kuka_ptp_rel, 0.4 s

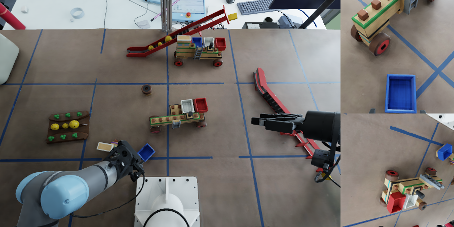R joints 24 -111 127 -19 94 -112, 308 -300 258, 35 63 -69, -32 77 55, 72. L joints -1 -102 -117 -115 -74 -40, 205 125 82, 28 -30 -91, -73 -68 0, 61. Camera 184 -5 699, 32 -2 -95, -3 -100 1

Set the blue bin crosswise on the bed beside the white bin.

R: GRIP(71.3)
L: PTP_REL {A1 -5.89, A2 -8.82, A3 3.93, A4 14.67, A5 -11.60, A6 4.18}
L: GRIP(23.7)
